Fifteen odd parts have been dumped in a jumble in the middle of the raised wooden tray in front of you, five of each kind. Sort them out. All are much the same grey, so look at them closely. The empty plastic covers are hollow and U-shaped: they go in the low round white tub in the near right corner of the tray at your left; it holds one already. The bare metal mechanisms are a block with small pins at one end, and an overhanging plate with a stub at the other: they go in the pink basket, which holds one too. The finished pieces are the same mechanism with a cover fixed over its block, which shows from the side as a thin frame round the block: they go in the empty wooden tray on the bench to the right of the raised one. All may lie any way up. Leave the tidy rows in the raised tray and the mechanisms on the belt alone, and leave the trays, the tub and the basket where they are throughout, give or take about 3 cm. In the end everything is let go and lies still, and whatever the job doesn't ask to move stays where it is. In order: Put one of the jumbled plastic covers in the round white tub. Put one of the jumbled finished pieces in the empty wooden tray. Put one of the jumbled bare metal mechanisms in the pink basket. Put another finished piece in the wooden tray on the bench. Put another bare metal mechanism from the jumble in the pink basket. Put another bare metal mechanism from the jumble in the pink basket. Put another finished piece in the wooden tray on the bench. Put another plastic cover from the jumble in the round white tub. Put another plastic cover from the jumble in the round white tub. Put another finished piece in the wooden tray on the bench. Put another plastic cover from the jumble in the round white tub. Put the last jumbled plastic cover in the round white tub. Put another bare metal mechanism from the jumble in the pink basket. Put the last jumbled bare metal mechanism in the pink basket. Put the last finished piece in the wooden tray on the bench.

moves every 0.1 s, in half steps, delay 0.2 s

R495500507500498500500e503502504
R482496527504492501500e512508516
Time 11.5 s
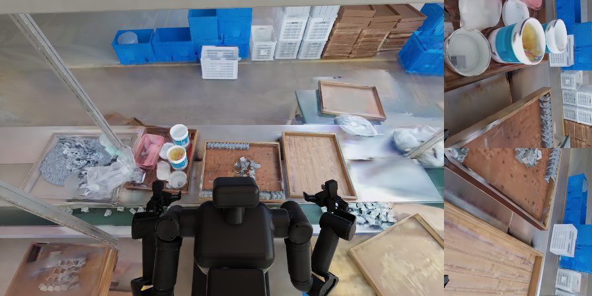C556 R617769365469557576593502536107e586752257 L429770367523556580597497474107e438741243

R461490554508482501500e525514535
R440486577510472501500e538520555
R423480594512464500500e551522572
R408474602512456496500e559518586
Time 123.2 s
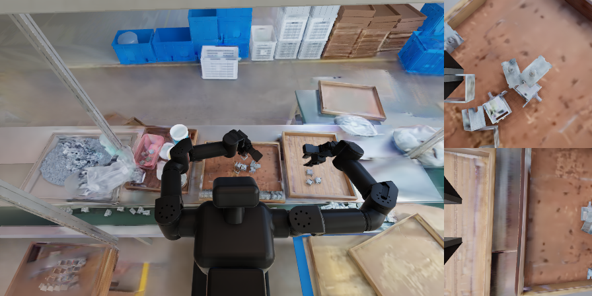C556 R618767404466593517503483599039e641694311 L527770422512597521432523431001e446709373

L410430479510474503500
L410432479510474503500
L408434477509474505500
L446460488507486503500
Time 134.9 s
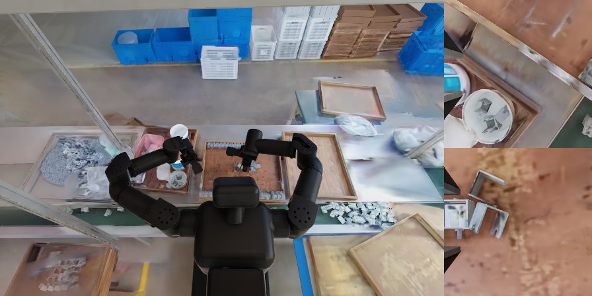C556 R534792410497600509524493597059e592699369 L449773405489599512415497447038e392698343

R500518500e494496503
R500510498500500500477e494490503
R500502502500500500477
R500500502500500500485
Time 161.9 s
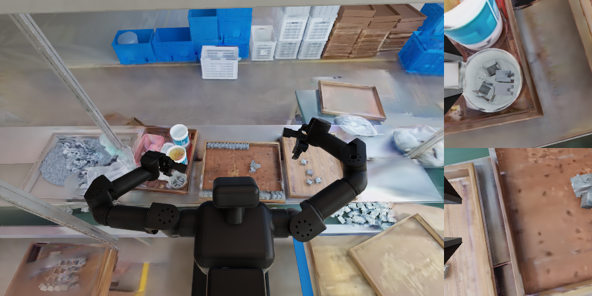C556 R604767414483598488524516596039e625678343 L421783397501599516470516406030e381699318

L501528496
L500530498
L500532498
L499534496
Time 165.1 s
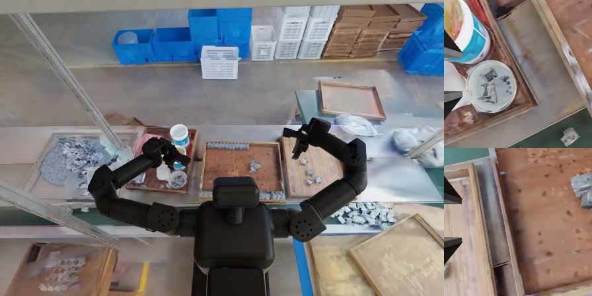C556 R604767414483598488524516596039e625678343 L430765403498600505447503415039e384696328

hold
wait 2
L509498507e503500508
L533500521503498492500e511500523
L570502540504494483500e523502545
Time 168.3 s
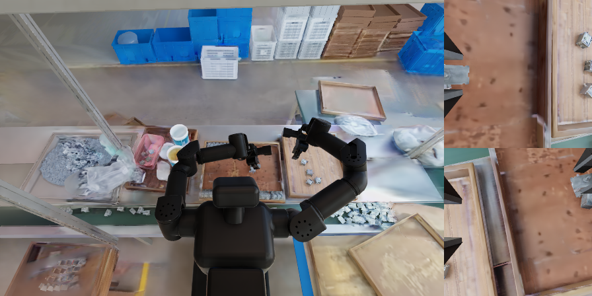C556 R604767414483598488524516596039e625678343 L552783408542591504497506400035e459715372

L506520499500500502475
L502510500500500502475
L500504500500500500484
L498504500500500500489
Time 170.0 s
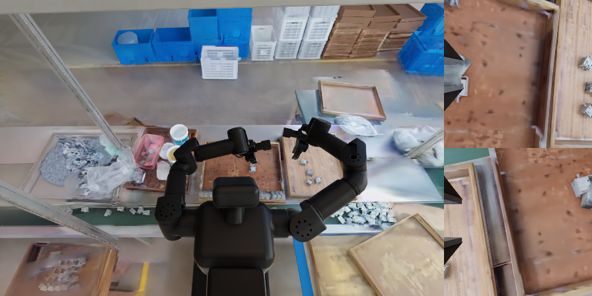C556 R604767414483598488524516596039e625678343 L547768409537592513509510401021e458711373

L498496502
hold
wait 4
L490502516502496500490e492500501
L458504557506488499490e472500500
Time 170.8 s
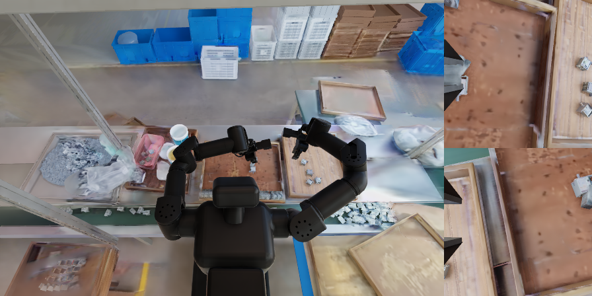C556 R604767414483598488524516596039e625678343 L546768409537592513509511401021e456709373

L405506609510480501490e445498500
L346504653515472504490e419494498
L293502675519466507490e402488492
L239494677522462513490e388486482
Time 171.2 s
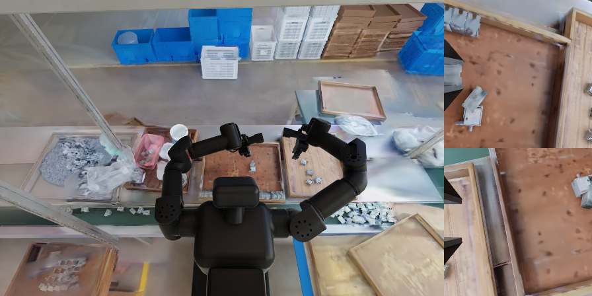C556 R604767414483598488524516596039e625678343 L528768429534591524521518404021e446709373

L188486660523460519490e380484469
L304490587512476512490e428490478
L287484561510478515490e429488472
L209472558513476522490e402484453
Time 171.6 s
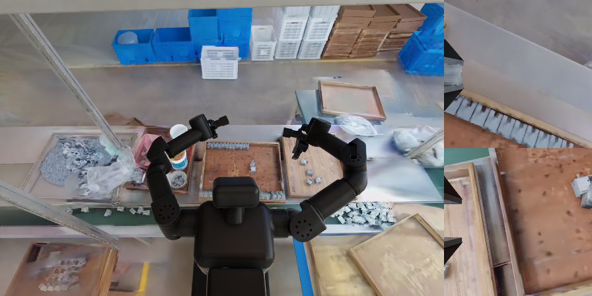C556 R604767414483598488524516596039e625678343 L476766460516589543541534415021e425706368

L263480538509474519490e428486462
L287478506505480520490e440488460
L233468486504480526490e423486444
L283478483503476518490e441488456
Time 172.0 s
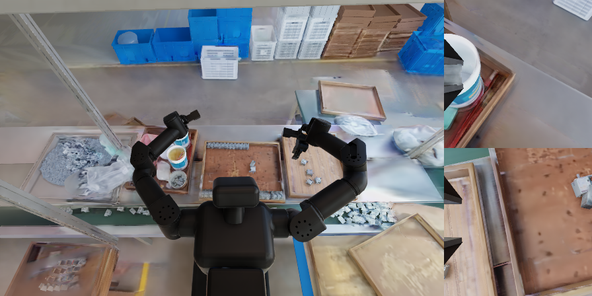C556 R604767414483598488524516596039e625678343 L432762467500586550545545423021e410703360

L331482466498484516490e456490460
L317478450497486521490e453490452
L295476437497478519490e450490449
L391488459495490511490e474494471
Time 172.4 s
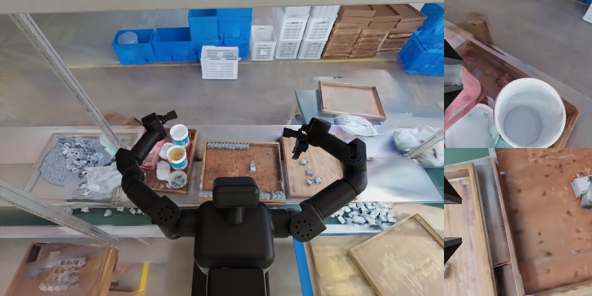C556 R604767414483598488524516596039e625678343 L384756460478584549549553431021e400701352

L462494485e493498491
L494500499
L500500500
hold
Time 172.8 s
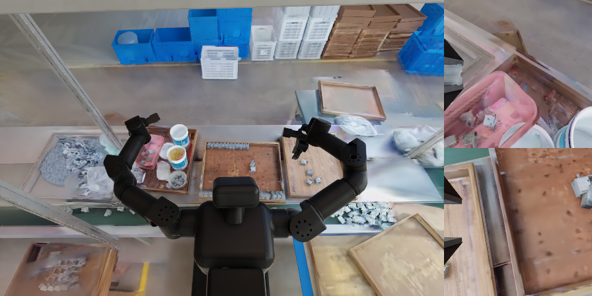C556 R604767414483598488524516596039e625678343 L370755455472584546549554432021e395700347

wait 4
L500512500
L500524500
L502532500
L504532501
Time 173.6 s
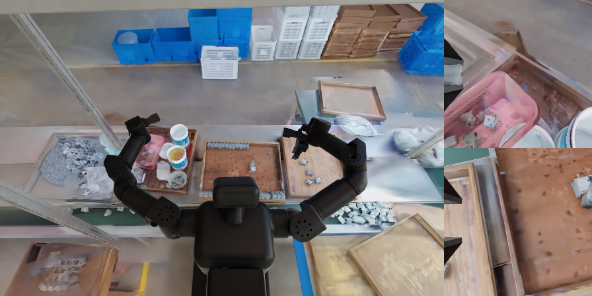C556 R604767414483598488524516596039e625678343 L370757455471584546549554432021e395701347

L502530502
L502530500
L502530500
L502520500
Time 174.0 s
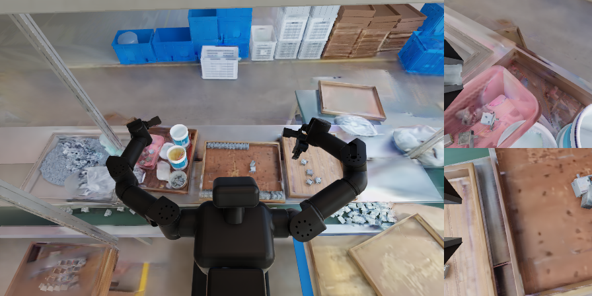C556 R604767414483598488524516596039e625678343 L370763455471584546549554432021e396703347

L502520500
L500524502
L502532500
L502530500
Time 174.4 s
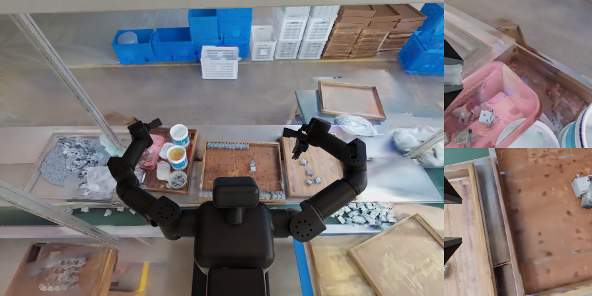C556 R604767414483598488524516596039e625678343 L370767455472584546549554432021e397705348

L502530500
L502530500
L502532500
L502520500
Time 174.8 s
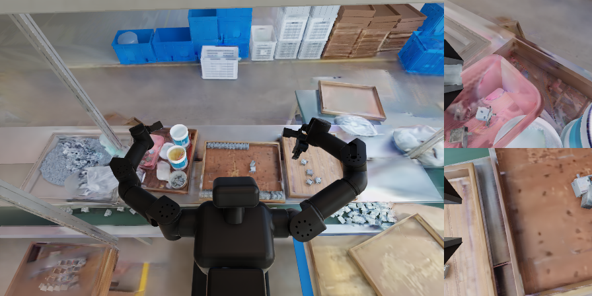C556 R604767414483598488524516596039e625678343 L370773455472584546549554432021e398707348

L502520500
L500524502
L502530500
L502530500
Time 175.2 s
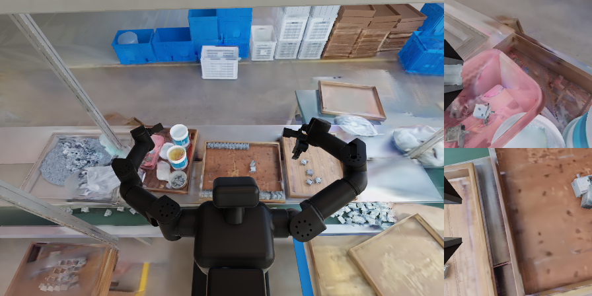C556 R604767414483598488524516596039e625678343 L370778455472584546549554432021e399710349

L502532500
L502532500
L502530500
L500530500
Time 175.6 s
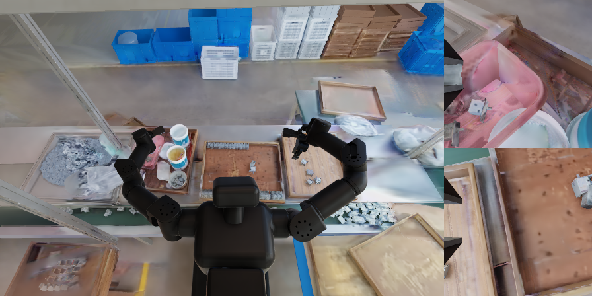C556 R604767414483598488524516596039e625678343 L370784455472584546549554432021e401712350

L500530500
L502532500
L502532500
L502530500
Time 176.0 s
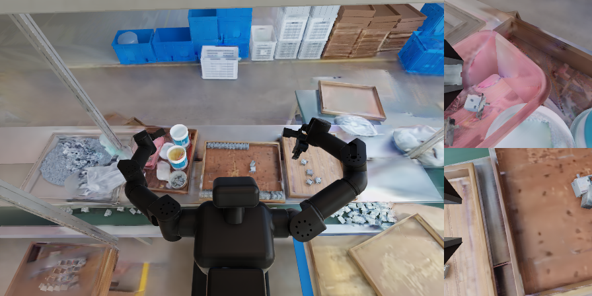C556 R604767414483598488524516596039e625678343 L370790455472584546549554432021e403715351

L500530500
L502530500
L500520500
L500518500
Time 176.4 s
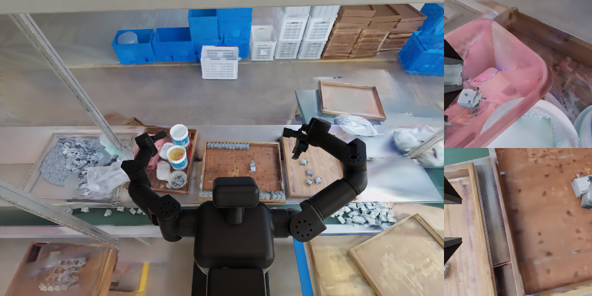C556 R604767414483598488524516596039e625678343 L370796455472584546549554432021e406718353

L500524500
L502532500
L502528500
L502522500
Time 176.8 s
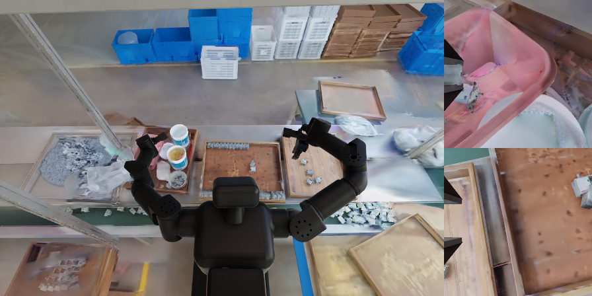C556 R604767414483598488524516596039e625678343 L370800455472584546549554432021e409720354

L500522500
L500514500502498498514
L500508498500498498510
L498502500500500500507
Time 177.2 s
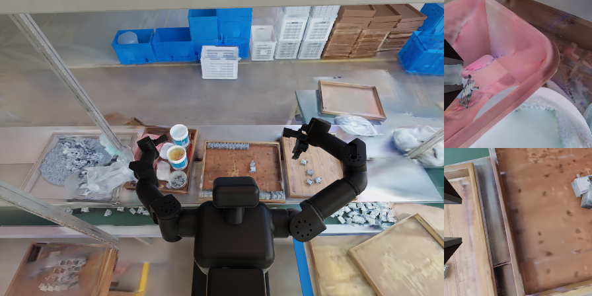C556 R604767414483598488524516596039e625678343 L370804455472584546550554432023e413722356

hold
L507472491
L514444482
L511436490
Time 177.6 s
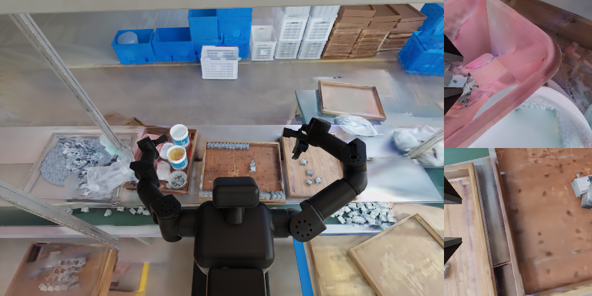C556 R604767414483598488524516596039e625678343 L370803454472584545550554432030e411721355

L510444503
L503428506496516499508
L497408508492532501508
L491396509492536501505
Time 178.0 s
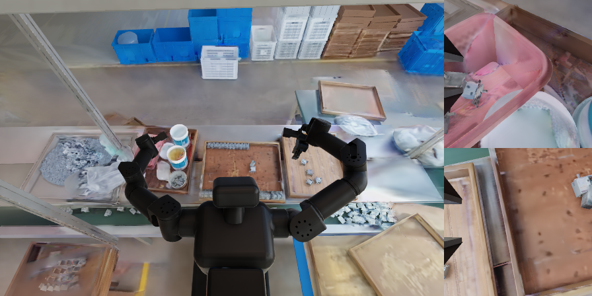C556 R604767414483598488524516596039e625678343 L372791452475586545547552428033e400714349

L493400507492536499500
L491398509492536501500
L487398508490534501500
L489396510492534501500
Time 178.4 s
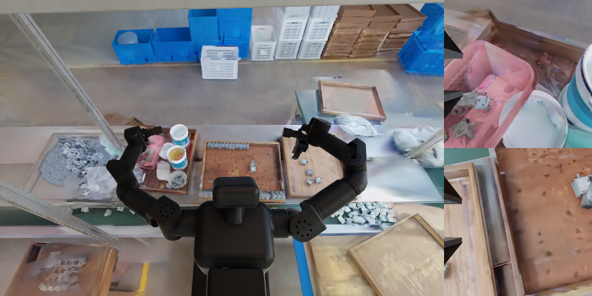C556 R604767414483598488524516596039e625678343 L372771454488589544524546414037e397705348

L490396512492534501500
L491436507496518501500
L493476505
L496498499
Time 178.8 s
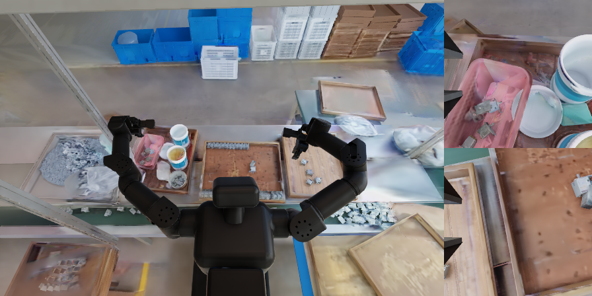C556 R604767414483598488524516596039e625678343 L371753455497591540505540409037e400699353

hold
hold
hold
hold
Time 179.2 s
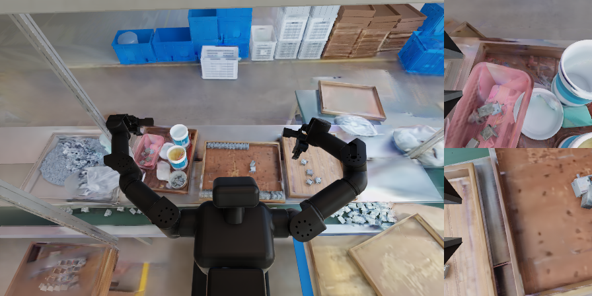C556 R604767414483598488524516596039e625678343 L371753455497591540505540409037e401698354

L519504507498506502500e507500505
L570514526497522508500e518504516
L646526548494546517500e533508530
L720542555493566523500e550512541
L779552547494584529500e563514545
